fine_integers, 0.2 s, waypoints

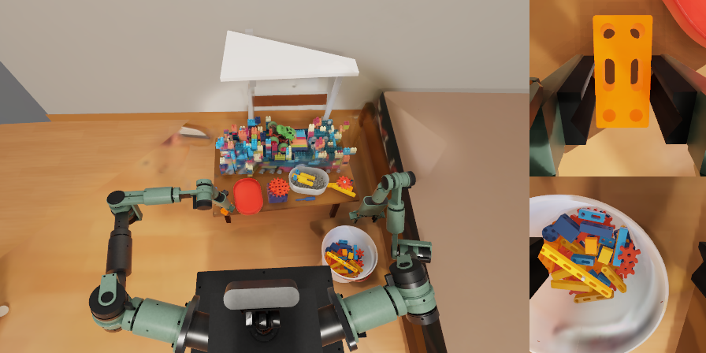R 403 -463 4, -2 1 -100, 0 -100 -1, 75. L 500 167 21, 18 -11 -98, -50 -86 0, 29. Camera -130 -16 1263, 54 0 -84, -5 -100 -2
40302,-46253,360,-31349,53,251,7540,49999,16658,2055,29624,-7993,3199,2905

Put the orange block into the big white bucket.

40297,-46225,351,-31343,38,261,7540,49985,16682,2037,29609,-8012,3175,0
